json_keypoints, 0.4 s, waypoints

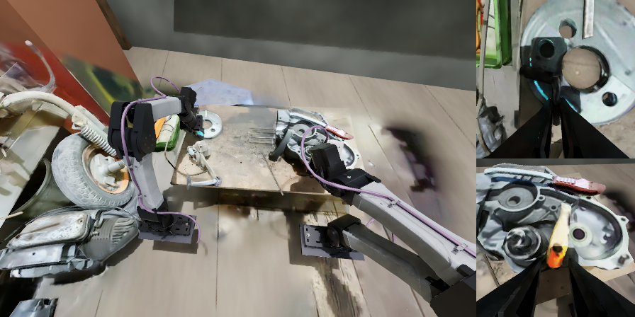R 249 -268 122, 69 -19 -70, -26 -97 1, 38. L 450 281 32, 27 3 -96, 12 -99 0, 11. Camera -81 -17 720, 48 9 -87, 9 -99 -5
{"right": {"points": [166.5, -244.6, 205.9, 256.9, -239.3, 122.0, 241.8, -295.7, 122.4]}, "left": {"points": [418.0, 276.9, 147.3, 451.9, 265.2, 31.8, 448.1, 295.9, 31.7]}}

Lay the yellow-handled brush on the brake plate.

{"right": {"points": [167.2, -244.1, 205.6, 257.6, -238.5, 121.7, 242.7, -294.8, 122.1]}, "left": {"points": [421.8, 276.6, 158.4, 462.2, 272.1, 45.1, 459.5, 291.9, 45.1]}}
